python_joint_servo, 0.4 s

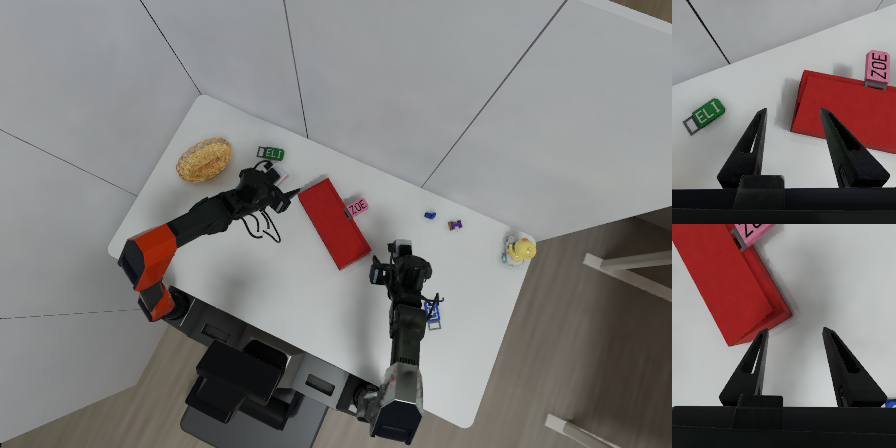R joints 13 99 -77 29 16 -1, 374 -206 138, 50 39 -78, 38 -90 -20, 49. L joints -28 113 -94 19 4 -1, 454 108 165, 70 -32 -64, -41 -91 0, 48. Camera 224 -130 1103, 19 8 -98, 41 -91 0
right.servo_j([0.226, 1.730, -1.339, 0.510, 0.273, -0.023])
right.gripper.move(0.049)
left.servo_j([-0.488, 1.970, -1.637, 0.330, 0.071, -0.019])
left.gripper.move(0.048)

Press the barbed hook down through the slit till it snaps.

finish()
